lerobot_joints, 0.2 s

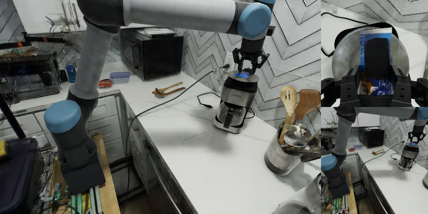R joints -206 -64 70 -110 -76 -44, 743 -146 321, 32 12 -94, 34 -94 0, 41. Camera 98 -566 570, 39 73 -56, 89 -46 1
{"j1.pos": -206.1, "j2.pos": -64.2, "j3.pos": 69.6, "j4.pos": -109.7, "j5.pos": -75.6, "j6.pos": -44.1, "grip.pos": 48}

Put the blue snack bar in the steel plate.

{"j1.pos": -205.3, "j2.pos": -63.2, "j3.pos": 69.0, "j4.pos": -110.0, "j5.pos": -75.7, "j6.pos": -43.4, "grip.pos": 1}
